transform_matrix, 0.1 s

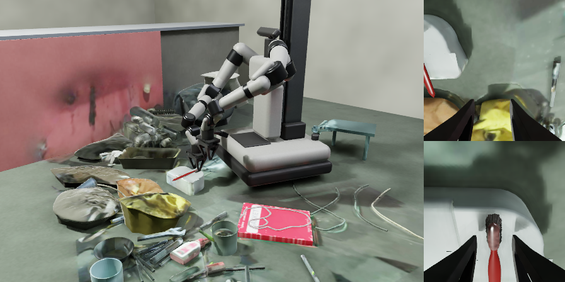R 391 45 96, 0 -2 -100, -36 93 -2, 35. L 385 203 219, -1 0 -100, -34 94 0, 34. Camera 896 1711 876, -31 -89 -34, -94 33 0
right matrix: -0.934 -0.357 0.001 0.391 -0.357 0.934 -0.017 0.045 0.005 -0.016 -1.000 0.096; gripper: 0.035
left matrix: -0.939 -0.343 -0.008 0.385 -0.343 0.939 -0.002 0.203 0.009 0.001 -1.000 0.219; gripper: 0.034

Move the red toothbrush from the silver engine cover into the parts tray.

right matrix: -0.931 -0.365 -0.008 0.391 -0.364 0.931 -0.007 0.046 0.010 -0.003 -1.000 0.091; gripper: 0.036
left matrix: -0.940 -0.342 -0.008 0.385 -0.342 0.940 -0.001 0.203 0.007 0.001 -1.000 0.218; gripper: 0.036
